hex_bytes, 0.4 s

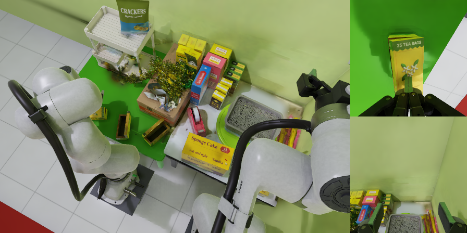R 379 498 305, 39 42 82, 90 0 -43, 91. L -462 1179 530, 0 100 -7, 2 -7 -100, 0. Camera 1239, 0 92 39, 100 0 0

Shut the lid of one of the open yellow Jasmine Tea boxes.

8008008008008008000007FA7B687C8538037FBFED
